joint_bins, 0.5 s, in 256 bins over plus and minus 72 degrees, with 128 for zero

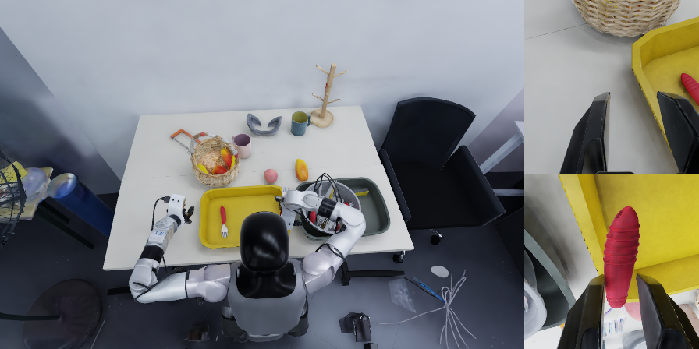R joints -87 -62 72 -14 -20 -15 68, 299 -84 103, 31 12 -94, 17 97 18, 19. L joints 24 92 23 -12 -85 21 -10, 306 276 122, 79 -23 -57, -28 -96 1, 32. Camera -191 19 1071, 55 -2 -83, -4 -100 0

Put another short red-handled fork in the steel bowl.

148 92 116 145 114 91 98 0 128 128 128 128 128 128 128 103
